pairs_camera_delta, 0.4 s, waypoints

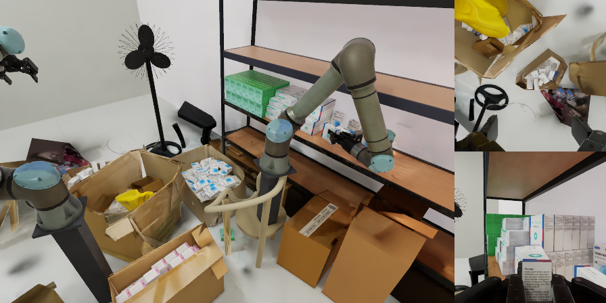R 573 -109 1278, -35 -56 75, 94 -20 29, 24. L -833 -286 958, -14 46 88, -95 20 -25, 87. Camera 1399, 0 -82 -57

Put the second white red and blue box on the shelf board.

R: position x=+4 y=+17 z=+1 rotation rx=+0.0 ry=+1.0 rz=+0.7 grip=-1
